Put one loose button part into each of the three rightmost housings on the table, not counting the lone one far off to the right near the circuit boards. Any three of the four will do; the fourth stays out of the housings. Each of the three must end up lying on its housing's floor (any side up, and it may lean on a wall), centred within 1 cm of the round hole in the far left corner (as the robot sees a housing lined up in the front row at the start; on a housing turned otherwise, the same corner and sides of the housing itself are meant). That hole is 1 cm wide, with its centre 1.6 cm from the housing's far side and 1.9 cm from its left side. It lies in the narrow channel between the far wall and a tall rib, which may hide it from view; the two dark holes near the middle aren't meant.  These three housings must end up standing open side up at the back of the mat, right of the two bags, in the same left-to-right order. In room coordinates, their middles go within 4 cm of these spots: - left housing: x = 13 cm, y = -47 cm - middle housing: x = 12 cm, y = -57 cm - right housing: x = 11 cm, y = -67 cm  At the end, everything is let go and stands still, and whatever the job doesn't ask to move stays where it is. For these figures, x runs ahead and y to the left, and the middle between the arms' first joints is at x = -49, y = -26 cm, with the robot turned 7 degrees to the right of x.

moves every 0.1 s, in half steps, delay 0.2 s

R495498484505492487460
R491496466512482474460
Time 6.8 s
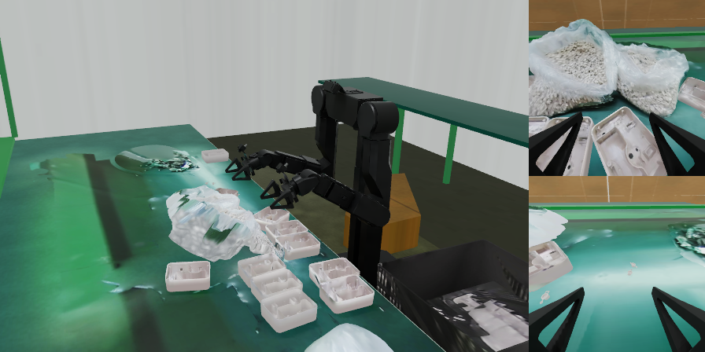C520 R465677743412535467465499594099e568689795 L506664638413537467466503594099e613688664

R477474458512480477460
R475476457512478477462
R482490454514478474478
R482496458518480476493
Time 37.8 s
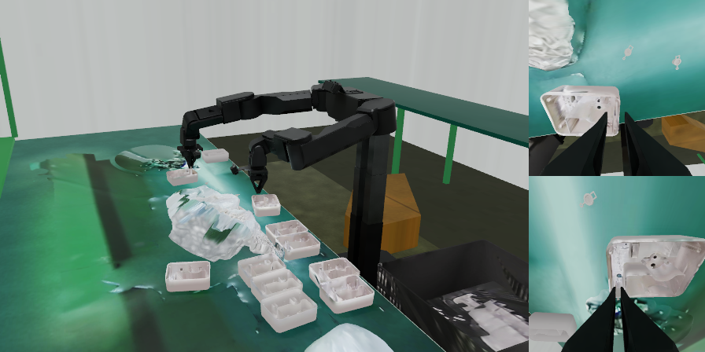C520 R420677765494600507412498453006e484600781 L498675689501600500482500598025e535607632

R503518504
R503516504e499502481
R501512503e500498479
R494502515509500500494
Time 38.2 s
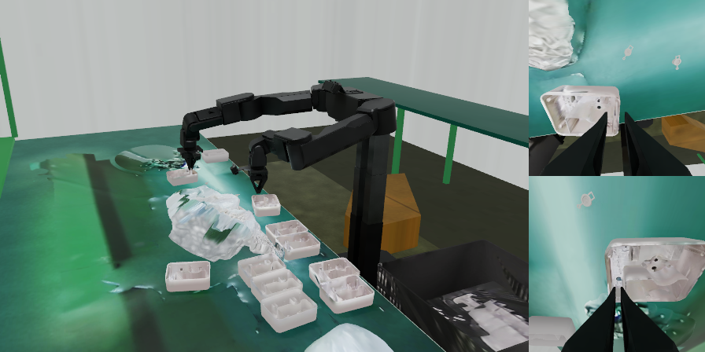C520 R421681764496600504412499453006e484601780 L498675689501600500482500598025e535607632

R493496508
R493494505505502503494
R493494505
R495494502
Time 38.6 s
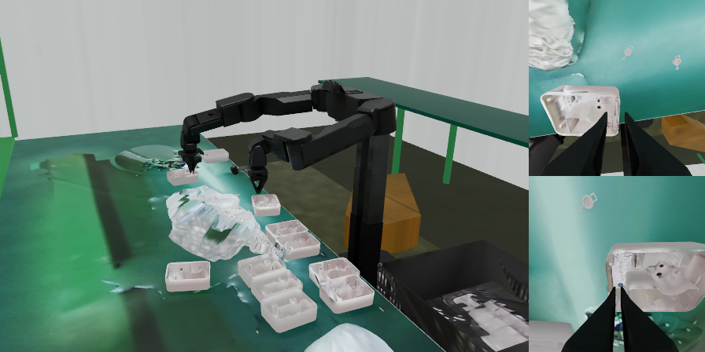C520 R421682765497600507412501453006e484601778 L498675689501600500482500598025e535607632

R496494500
R496496498
R498496499
hold
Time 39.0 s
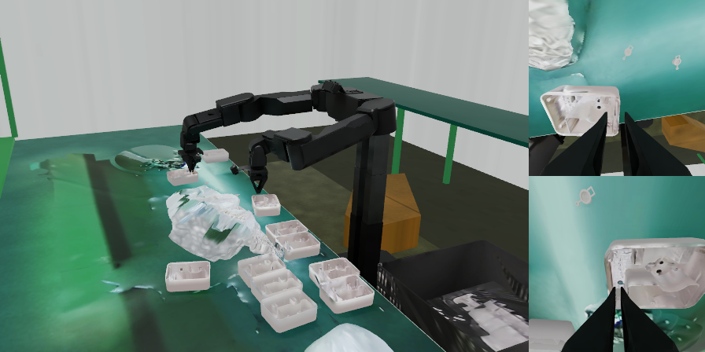C520 R421681766496600508412500453006e484601777 L498675689501600500482500598025e535607632

hold
hold
R500500500498500499514
R500500500498500499505
R499500506
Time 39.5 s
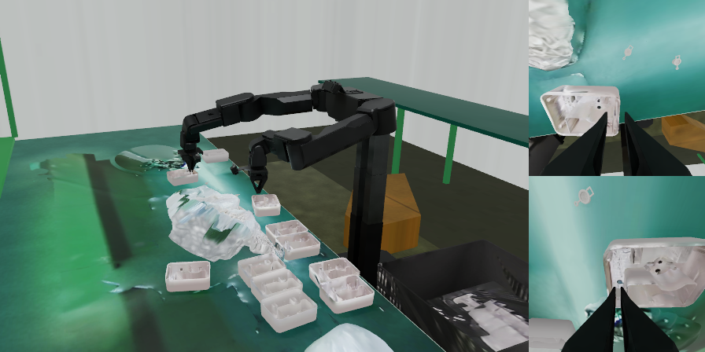C520 R421681765497600507412500453008e484601777 L498675689501600500482500598025e535607632

hold
hold
hold
hold
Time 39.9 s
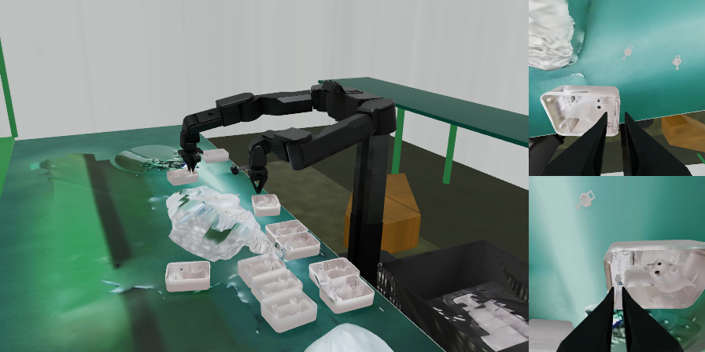C520 R421681765497600507412500453011e484601777 L498675689501600500482500598025e535607632

hold
R496492500
R494486499
R495474497
R498466495
R499478493
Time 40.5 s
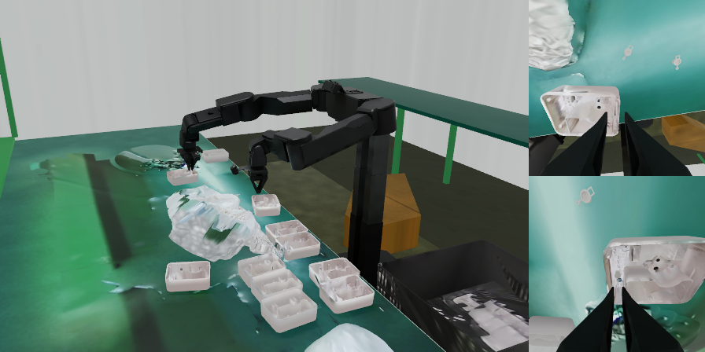C520 R420679766496600508411500454011e484599776 L498675689501600500482500598025e535607632

R502494492
R506506497
R507508495
R506508497
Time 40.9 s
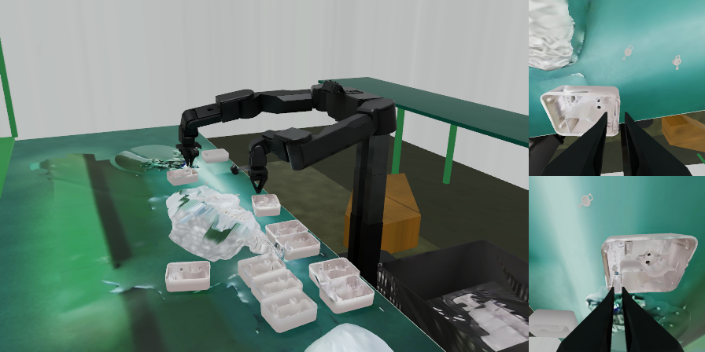C520 R419675765495600508411499454011e484597776 L498675689501600500482500598025e535607632

R506508497
R505506498
R504504500
hold
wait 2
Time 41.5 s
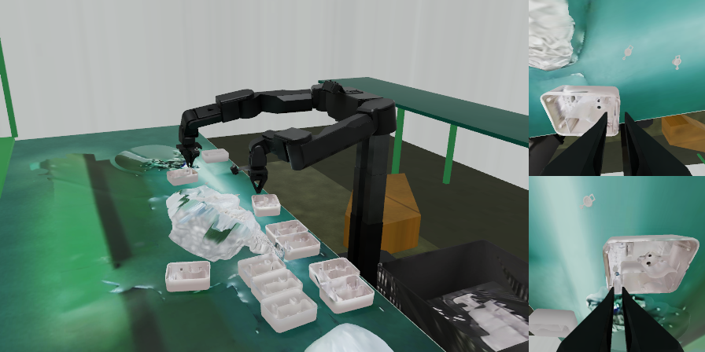C520 R419675766495600508412500453011e484597777 L498675689501600500482500598025e535607632

hold
hold
hold
hold
hold
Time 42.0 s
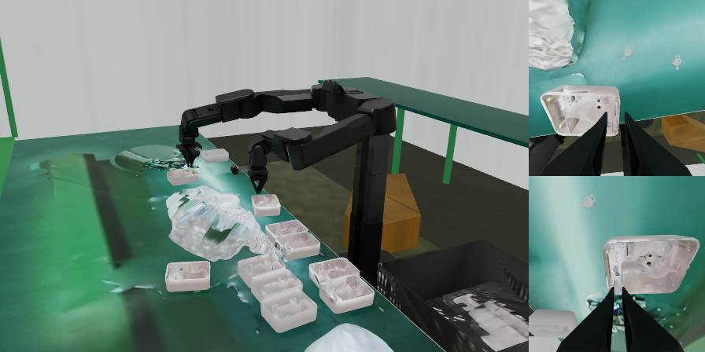C520 R419675765496600508412500453011e484597777 L498675689501600500482500598025e535607632

hold
R508498489500498500489
R517494477500498500489
R514496478
R513498480
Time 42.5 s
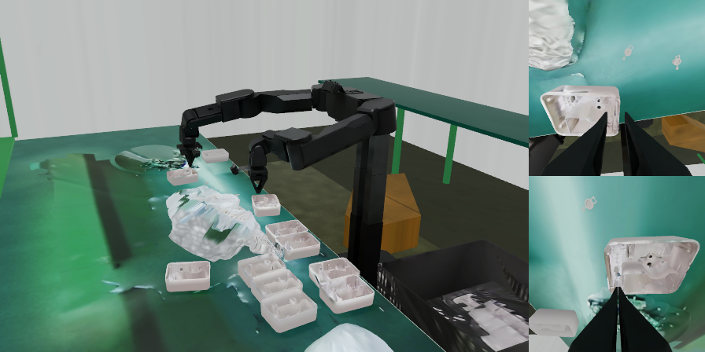C520 R421674764495599509412500453000e484597779 L498675689501600500482500598025e535607632

R515500485500498500500
R514498483
R511498488e501492507
R506506494e500490496
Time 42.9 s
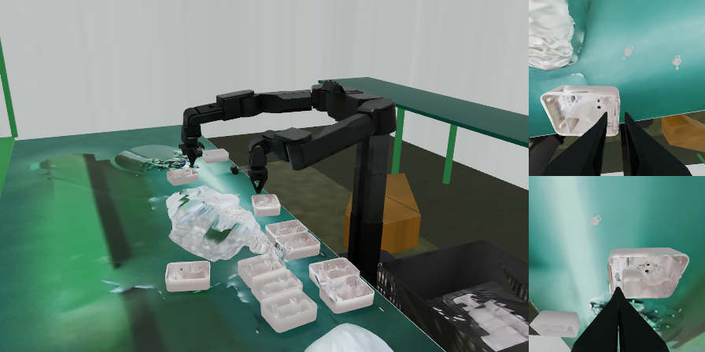C520 R423673760495600508412500452000e484598782 L498675689501600500482500598025e535607632

R495508518510496503500
R491502509
R491506509505500503500
R493502505
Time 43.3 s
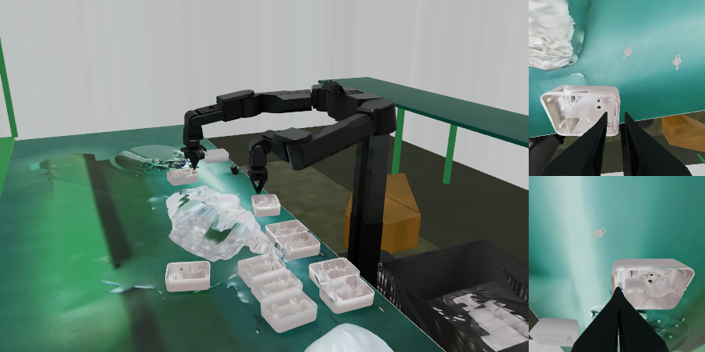C520 R425676759497600506413500451000e484598783 L498675689501600500482500598025e535607632

R494500506
R494498506
R494498506
R495498504
R495498504
R496498503
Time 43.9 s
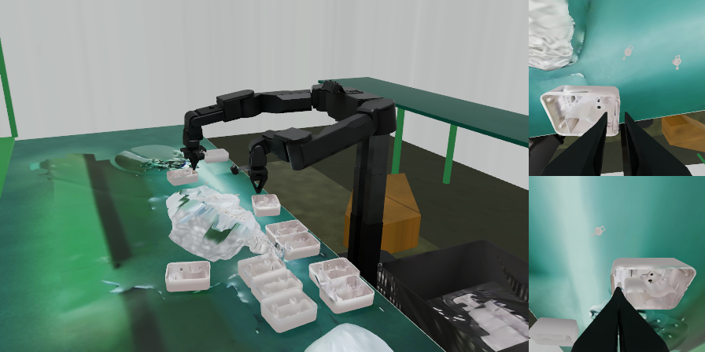C520 R425677759497600506413500451000e484598783 L498675689501600500482500598025e535607632

hold
hold
hold
hold
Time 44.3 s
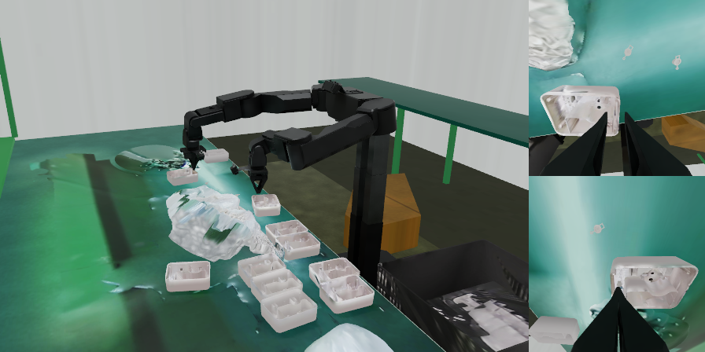C520 R425677759496600508413501452000e484598782 L498675689501600500482500598025e535607632

R497508501
R496516503
R499526502
R502530501
R505540503
R507542504
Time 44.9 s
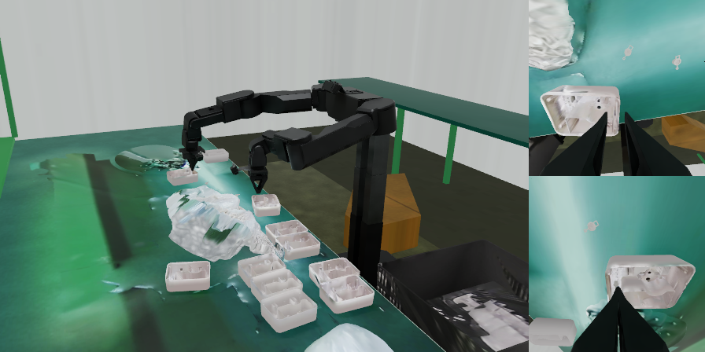C520 R423679759494600507413499451000e484599780 L498675689501600500482500598025e535607632

R507532504
R505524503
R504518502
R504516502
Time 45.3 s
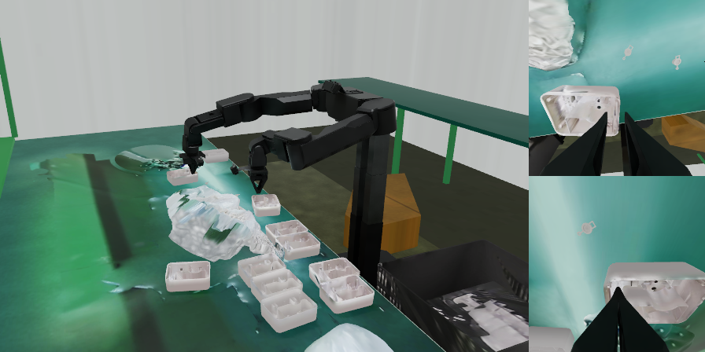C520 R423684759495600508413499451000e484602778 L498675689501600500482500598025e535607632

R504514500e500498491
R505512503e500496496
R499504511
R496502512
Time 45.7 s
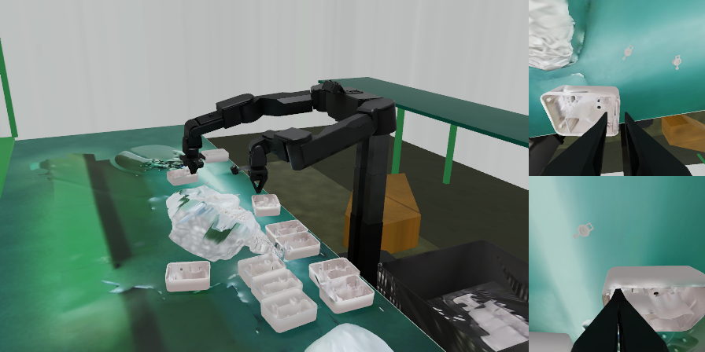C520 R424686759496600508413500451000e484602777 L498675689501600500482500598025e535607632

R493500517
R492500514
R491498516
R491498513
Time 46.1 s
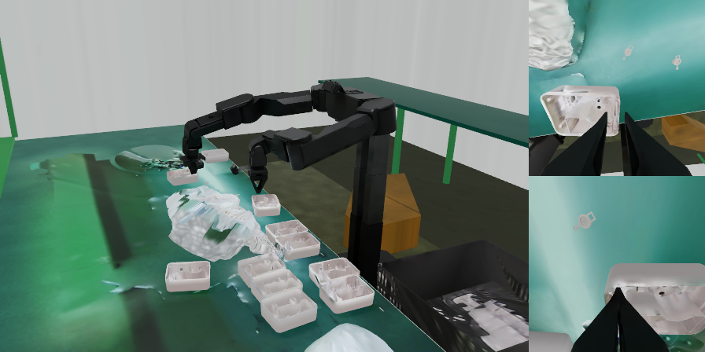C520 R423687762496600508413501451000e484602775 L498675689501600500482500598025e535607632

R490498515
R490498515
R494498511
R497498505
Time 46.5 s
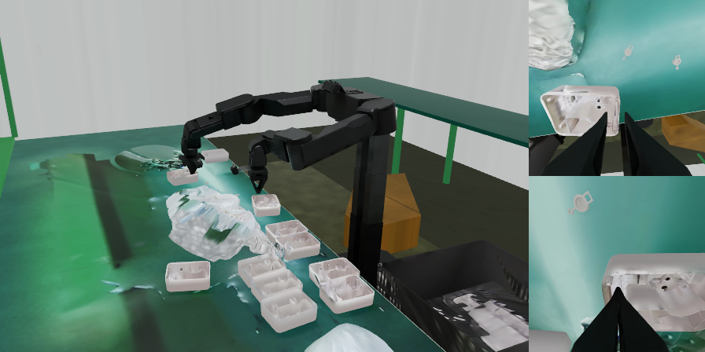C520 R422687764496600508413501451000e484603774 L498675689501600500482500598025e535607632

hold
hold
R501492498
R503488495
R503472490
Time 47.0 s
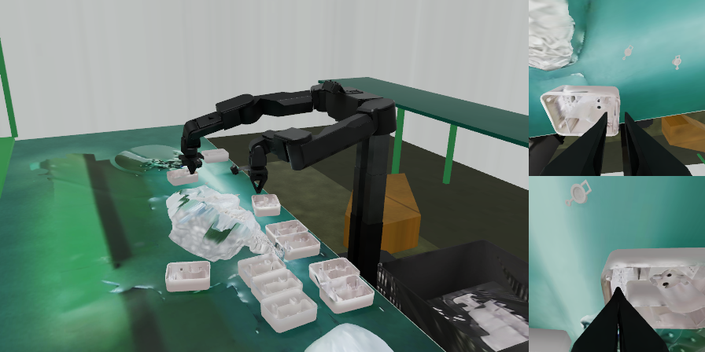C520 R421687765496599509412501452000e484602774 L498675689501600500482500598025e535607632

R503462486494498499500
R499448493493498501500
R502442496
R504462493e501464512
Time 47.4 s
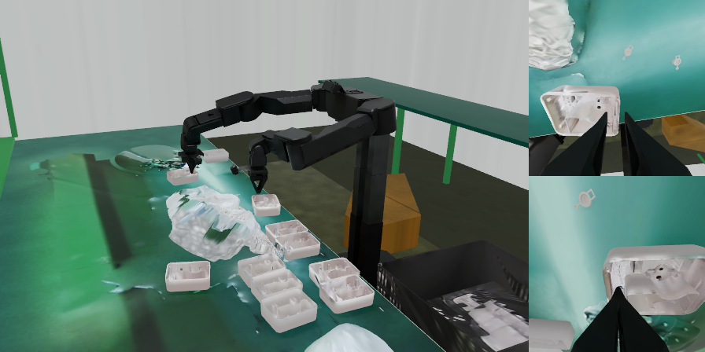C520 R421680765495599510412501452000e484598776 L498675689501600500482500598025e535607632

R504486488e501480498
R503500511509496500500
R506504497
R508506493
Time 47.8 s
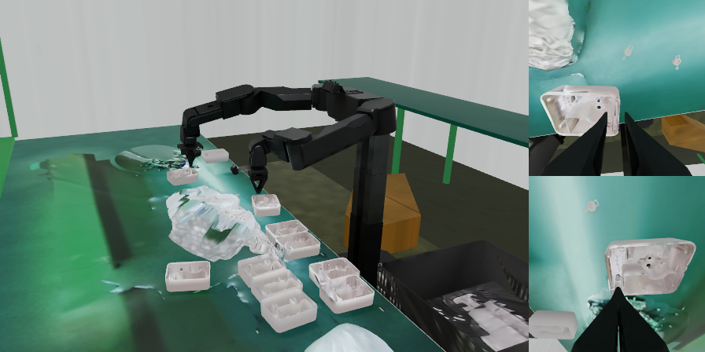C520 R420674765494600507412499453000e484593778 L498675689501600500482500598025e535607632

R508506493
R506504494
hold
hold
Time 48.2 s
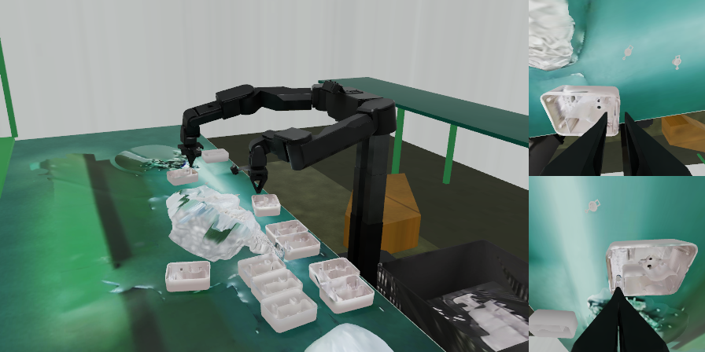C520 R421675764495600508412499452000e484593779 L498675689501600500482500598025e535606631

hold
R519500478500502500500 L514494478498516504500
R534500457500504500500 L529490459499532506500
R546500436490504497526 L542490434496534507500
R546506448495506497526 L545494433496532507500
R545506454496506498520 L548494444499536506500
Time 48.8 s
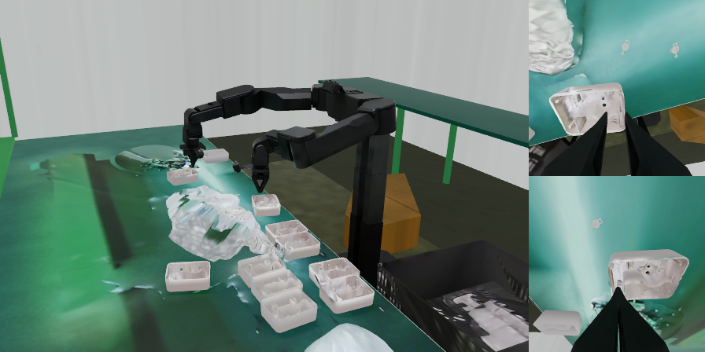C520 R426673757494599510411499454006e484594782 L502673683497600501500499600025e541602625

R543502455e501498514 L547492446499536506500
R543500455500502500500e502484505 L544492440499536506500
R541500466508502502500 L546494441499536506500
R541492458504504502500 L544494440499532506500e582490444
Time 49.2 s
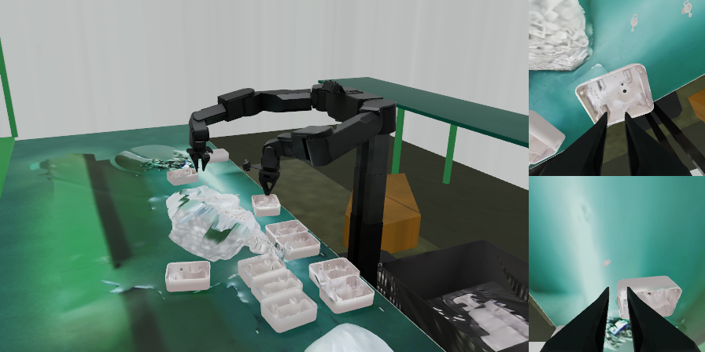C520 R436675745496600509409500458025e484597786 L510671673492600504529499596025e553597613

R543494458502504501500 L547494442502532505500e588494447
R543494458502502501500 L546496445504532505500
R545494454500502500500 L542494443503532504500
R543492450502502501500 L539492441502532505500
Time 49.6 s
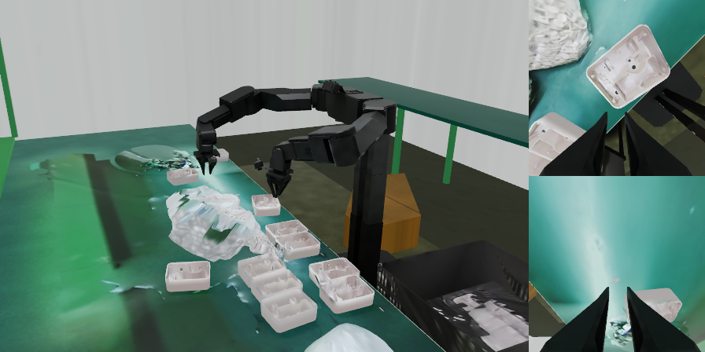C520 R445674736496599511407500463025e484595785 L518669662488599508554499584025e570593603

R545492447502502501500 L537494436502530505500
R547494439500502500500 L538496434503530504500
R548494440500500500500 L532496429502528505500e581500480
R546494445502502501500 L532494429503526504500e577502485
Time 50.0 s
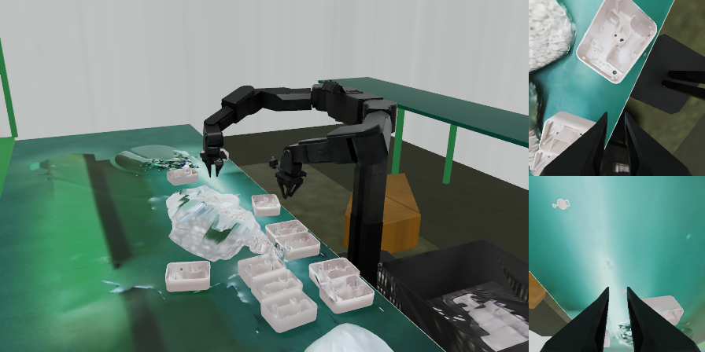C520 R453674726496599512405500468025e484595783 L528667654488598516577498564025e586590597

R548492444 L528492431504526505500
R547492443500502500500e502472454 L528498431503528504500
R547492443500504500500e503466447 L528494431504526505500
R541490449504500505500 L510494448500510504500
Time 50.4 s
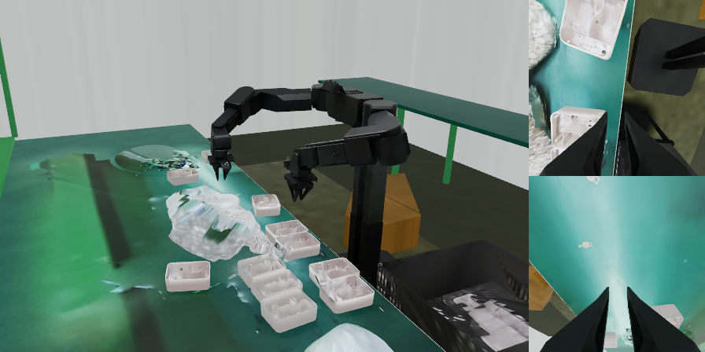C520 R462674716498599512404501472025e484594776 L536666644492597523591498541025e598589594

R547494446502502501500 L494496469498494504500
R549498447503502499500 L493498492
R548498444501502498500e510480444 L495500493
R548496444500504500500e512476440 L495500493
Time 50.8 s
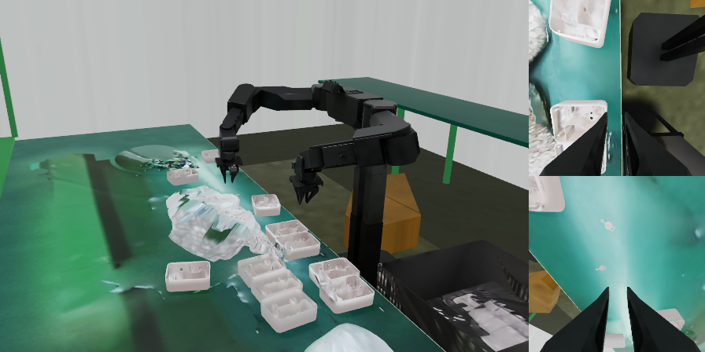C520 R470672705495599515403499475025e485590767 L538665638492596525593499536025e603589594

R538492450504502505500 L495500493
R543492446500502500500 L495500493
R545496447500504500500 L497500494
R547496446501504498500e520486442
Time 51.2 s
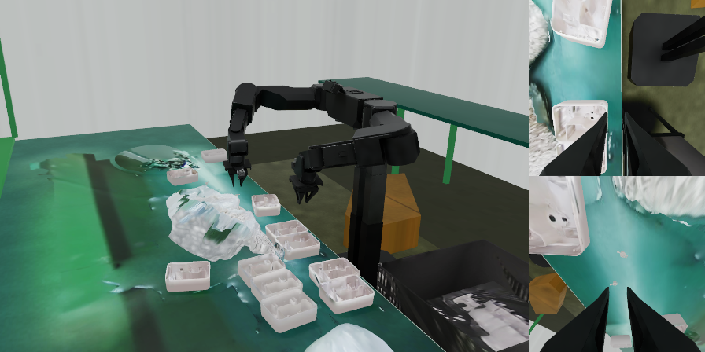C520 R479672694496599516402499479025e487588756 L538665638491597525593499536025e603589594

R545494447500504500500e520482442
R521492466
R514492474
R511496479500506500500
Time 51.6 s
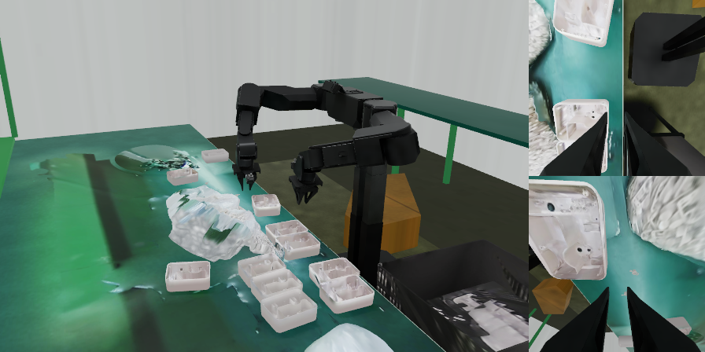C520 R488672685496599517402500480025e490587747 L538665637491597524593500537025e603589594

R514496474
R516496475e513490471
R507496479e512488477
R492494489500504504500
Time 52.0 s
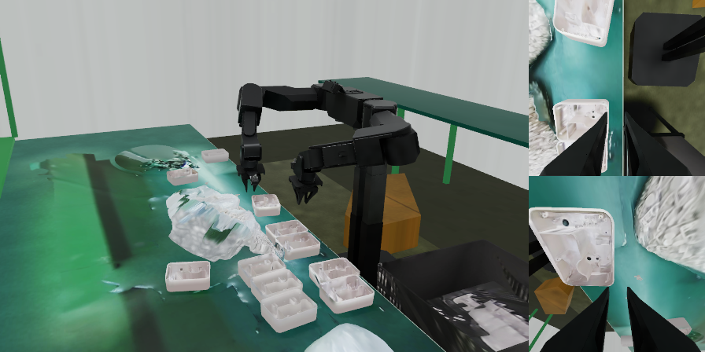C520 R493672681499599517402502481025e492586743 L538665637491597524593500537025e603589594

R489500492499506502500
R486506497
R488512496
R488514496
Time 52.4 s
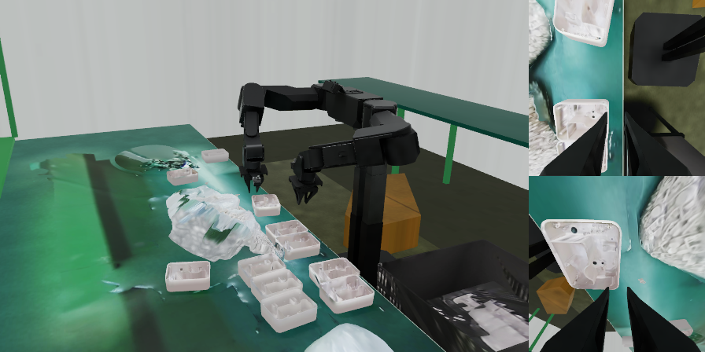C520 R493672680497598517402500482025e493586740 L538665637491597524593500537025e603589594

R490512497
R492508498
R492504498
R492504498
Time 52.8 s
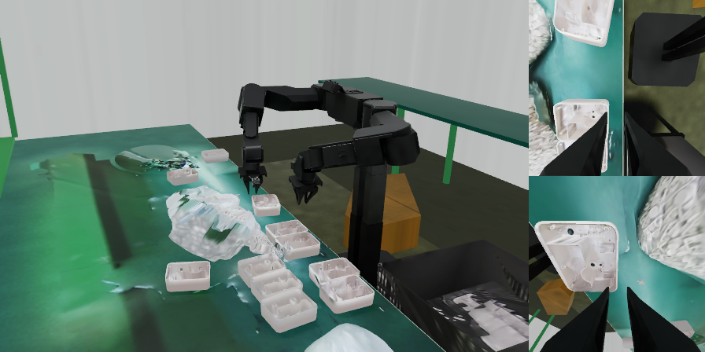C520 R493673680498598517402501483025e493586740 L538665637491597524593500537025e603589594

R495504497
R496504498
hold
hold
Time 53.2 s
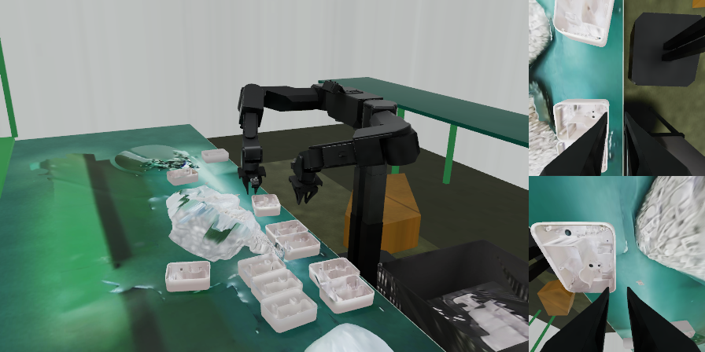C520 R492673680497599517401500484025e493587740 L538665637491597524593500537025e603589594

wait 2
R504518502500504500500
R508538502500506500500
R511550506
R508548502
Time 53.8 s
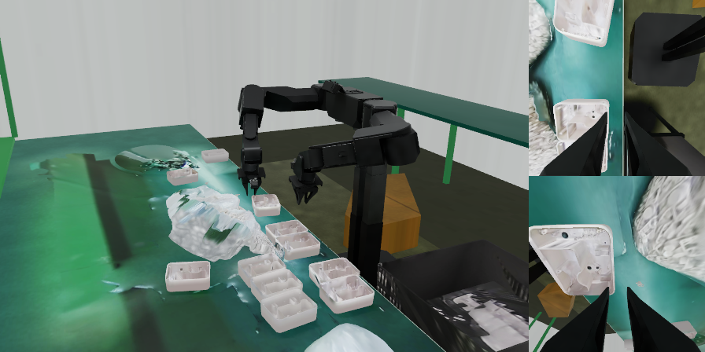C520 R492677680497599516401500486025e493589739 L538665637491597524593500537025e603589594

R500524500
R497510501e496520507
R496504498e495518509
R505502496
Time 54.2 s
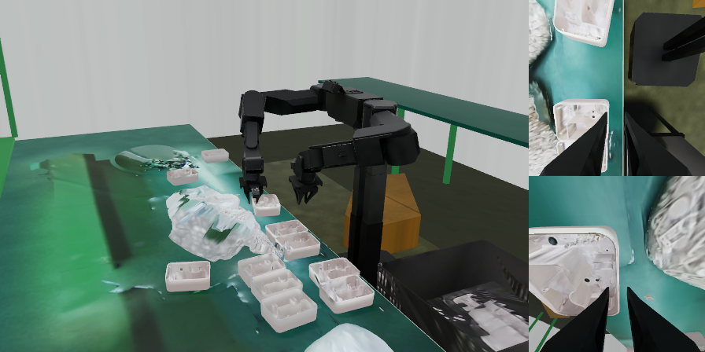C520 R492684680496598518401498485026e493594738 L538665637491597524593500537025e603589594

R496496498
R495490497497502501474
R494490499497502501474
R496490498498500499489
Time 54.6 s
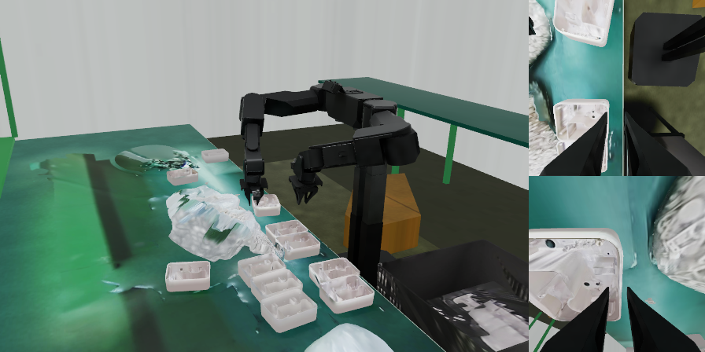C520 R494685680497598518401500485012e493596738 L538665637491597524593500537025e603589594

R496490498
R496494500
R496496500
R497498501
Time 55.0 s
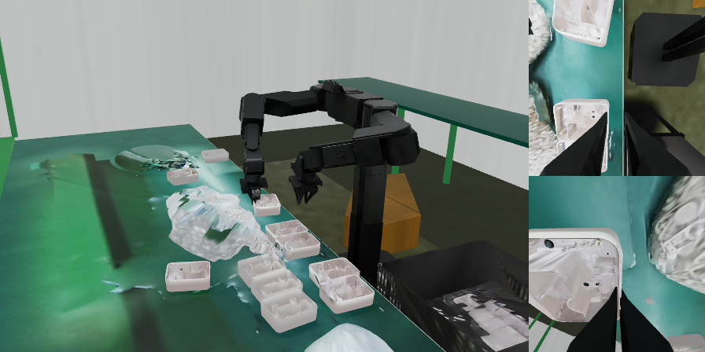C520 R494685680498599517401500485002e493596738 L538665637491597524593500537025e603589594

hold
R500488500
R500480500
R500460500
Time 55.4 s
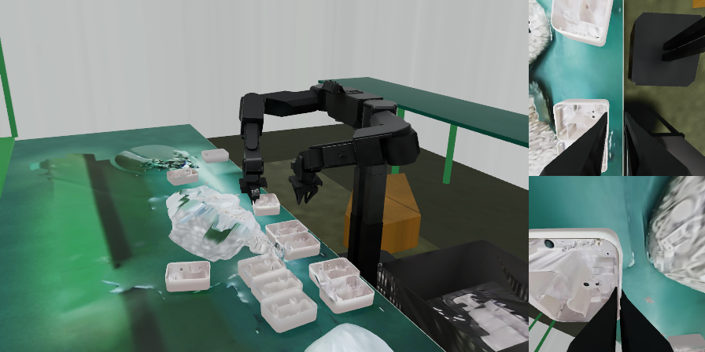C520 R493684680498598517401500486002e492595739 L538665637491597524593500537025e603589594

R501444498
R504458497
R508484498
R512500502
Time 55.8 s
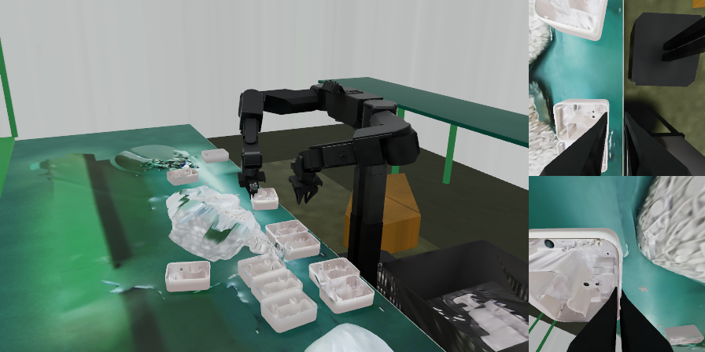C520 R491676679497599516401499487002e492592740 L538665637491597524593500537025e603589594

R512502502
R512502504
R512502504
R508502502
hold
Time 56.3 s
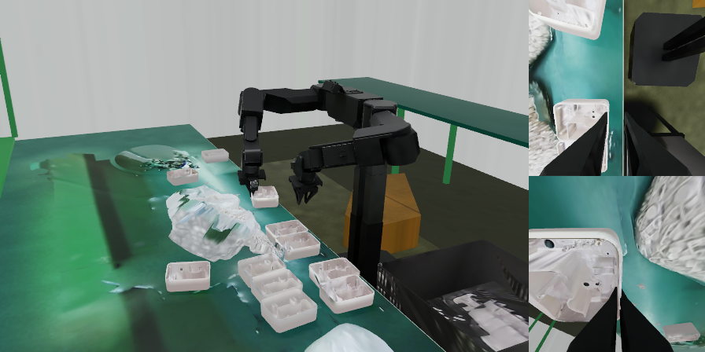C520 R493676680497599517401500486002e492590741 L538665637491597524593500537025e603589594

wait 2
R480502512502484501499
R461502522502470501499
R435502528500470504499
R422498531499472506499
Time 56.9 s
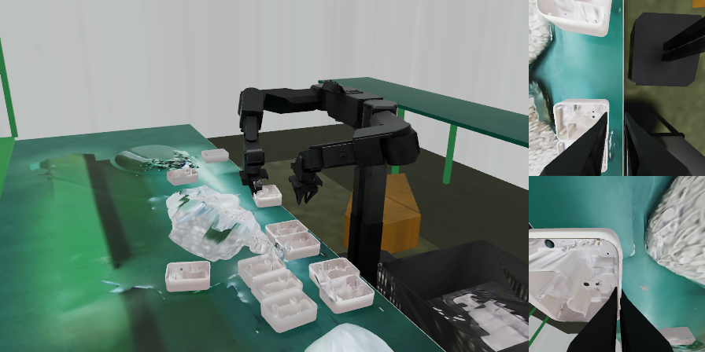C520 R493677681498598517404503471002e491590742 L538665637491597524593500537025e603589594

R423496529499472506499
R427494526499472506499
R427494526499472506499
R426494528499472506499e490512522
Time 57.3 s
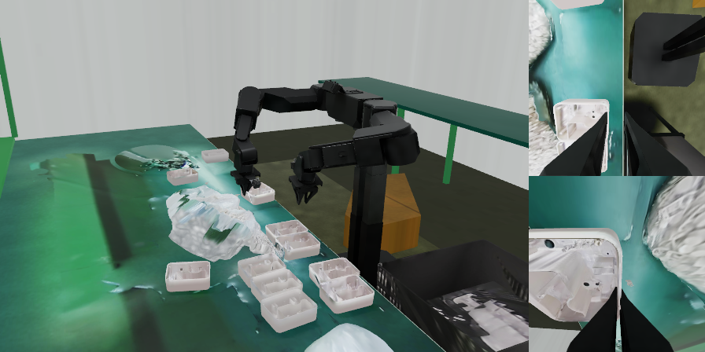C520 R483677687493599515415502447002e490590745 L538665637491597524593500537025e603589594

R424494527501472507499e490516522
R435496519496474500499
R443504521498472499499
R443500521497472501499
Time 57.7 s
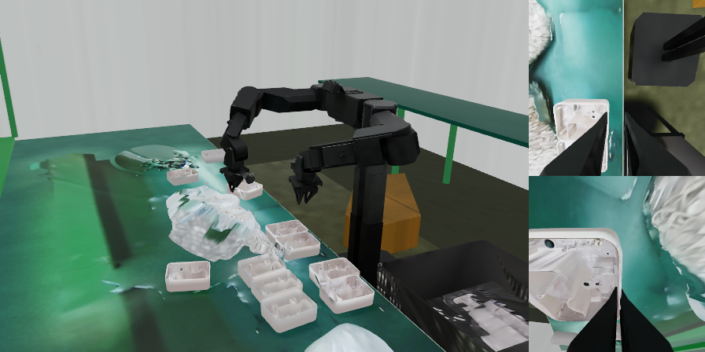C520 R470677693486598512433500426002e489591749 L538665637491597524593500537025e603589594

R440498522497472501499
R444500524498472499499
R450502521497474496499
R455502521497472496499
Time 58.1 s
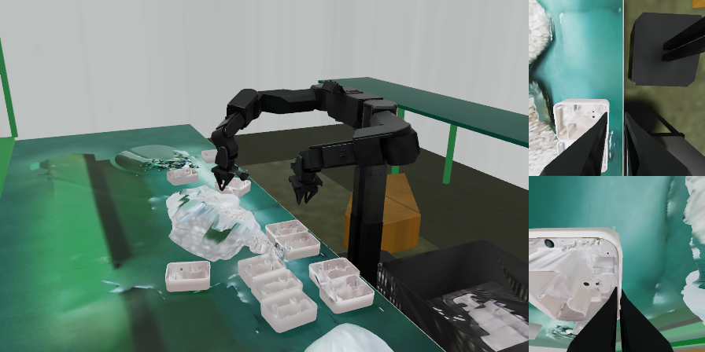C520 R459677698482598509456500410002e488592751 L538665637491597524593500537025e603589594

R457500525499468497499
R454498534505464503499e506456497
R444490536505464507499
R443494538504464505499
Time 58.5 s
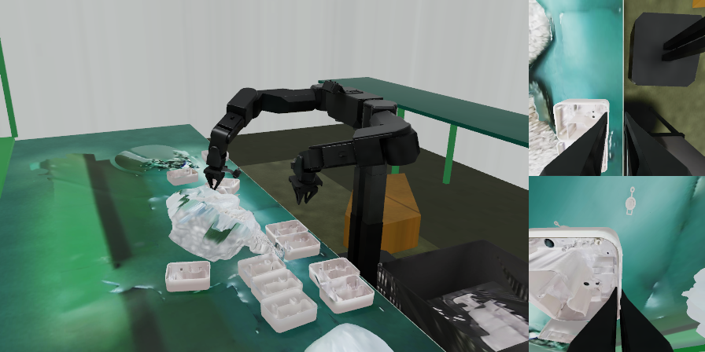C520 R450679701485599501478498402002e487591753 L538665637491597524593500537025e603589594

R446498541505466503499
R445498543504466505499e492506532
R441494538503466506499e488514539
R449500531496472498499
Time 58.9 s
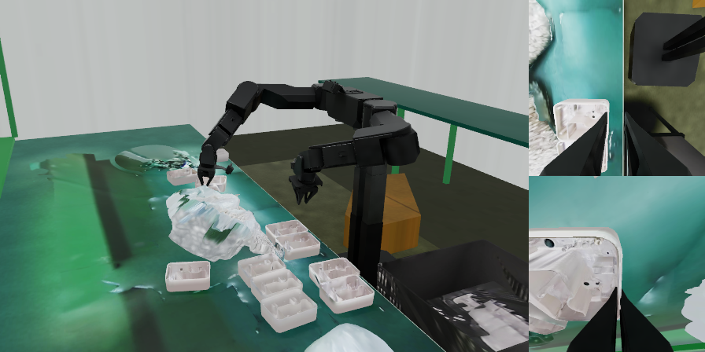C520 R439678708481598500509501400002e488587754 L538665637491597524593500537025e603589594

R451510532500470500499
R438504539504470505499
R434502546504470505499e491532529
R427502551503474506499e491542534
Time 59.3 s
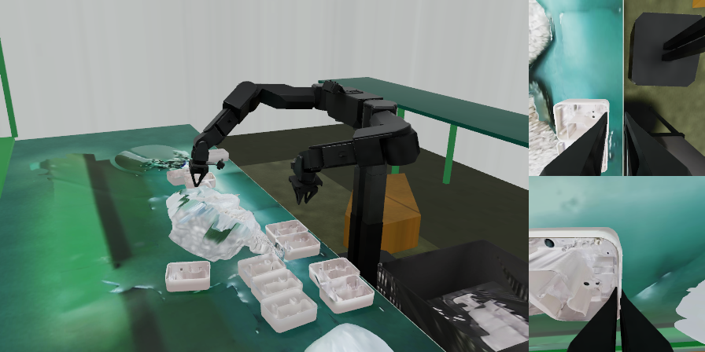C520 R433677710486599491536497407002e486589760 L538665637491597524593500537025e603589594

R459520530494492499499
R473530517
R488524501
R493516496e498532504
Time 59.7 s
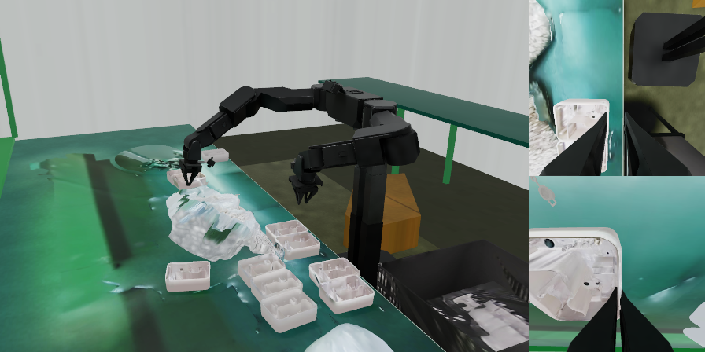C520 R424681718485598491547499412002e485595764 L538665637491597524593500537025e603589594

R493508492e499528506
R499508490494504499499
R494508503
R490504506
